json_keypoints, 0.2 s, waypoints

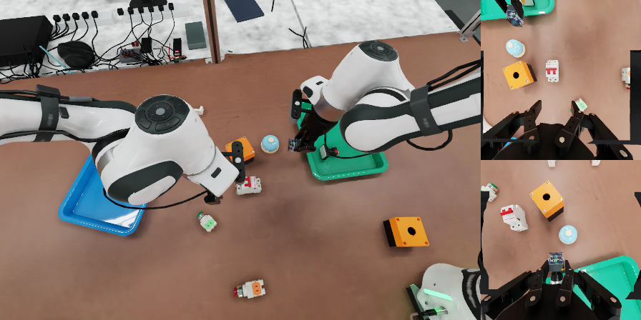R 468 -221 91, 4 21 -98, 96 -28 -2, 39. L 351 48 137, 2 -12 -99, -100 7 -3, 70. Camera 144 10 723, 42 -5 -91, -14 -99 -1
{"right": {"points": [462.5, -246.2, 208.6, 439.5, -212.6, 92.0, 495.7, -229.0, 90.9]}, "left": {"points": [349.1, 62.2, 256.2, 306.3, 50.7, 135.9, 396.0, 44.3, 138.3]}}

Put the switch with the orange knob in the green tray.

{"right": {"points": [503.3, -320.3, 210.4, 500.9, -289.9, 93.9, 520.5, -295.3, 93.8]}, "left": {"points": [361.8, -22.6, 226.8, 316.8, -27.7, 106.9, 406.8, -31.4, 107.1]}}
